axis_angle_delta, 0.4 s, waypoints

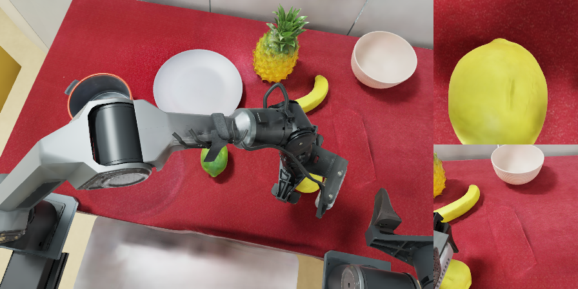R 121 -321 257, 87 -3 -49, -3 -100 1, 100. L 197 -195 48, -2 -32 -95, -96 26 -6, 98. Camera -2 -52 701, 33 7 -94, 20 -98 0

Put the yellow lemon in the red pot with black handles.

right position: 0.0 0.0 0.0
left position: 0.0 -0.9 -2.0; rotation: -0.34 -0.08 -0.94 0.5; gripper: 9.6
